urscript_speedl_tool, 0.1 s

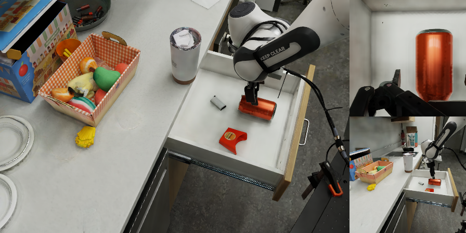R 276 918 714, 31 95 -7, -35 5 -93, 88. Camera 1041, 0 83 56, 100 0 0

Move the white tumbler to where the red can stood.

speedl(in_tool([-0.041, 0.058, -0.101, 0.29, -0.40, 0.48]), a=5)
rq_move(0)
